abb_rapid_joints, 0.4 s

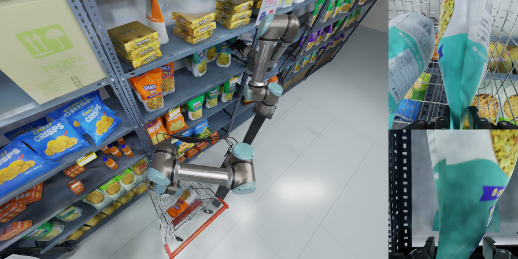R joints 28 -73 140 -255 -43 5, 497 -549 218, 96 -26 10, 26 96 -2, 64. L joints 117 -5 98 -207 -119 37, 528 575 -480, 54 -27 -80, 32 94 -10, 26. Camera 5 788 844, 32 -50 -81, -84 -54 0
T_ROB_R: MoveAbsJ [27.8,-72.6,139.7,-255.5,-43.2,5.1], vmax, fine, tool0;
T_ROB_R: g_MoveTo 63.6;
T_ROB_L: MoveAbsJ [116.8,-5.0,97.5,-207.1,-118.9,37.2], vmax, fine, tool0;
T_ROB_L: g_MoveTo 25.9;

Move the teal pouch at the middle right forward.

T_ROB_R: MoveAbsJ [29.3,-73.1,140.4,-255.6,-44.7,4.6], vmax, fine, tool0;
T_ROB_R: g_MoveTo 8.8;
T_ROB_L: MoveAbsJ [116.8,-5.1,97.9,-206.9,-118.7,37.3], vmax, fine, tool0;
T_ROB_L: g_MoveTo 0.2;
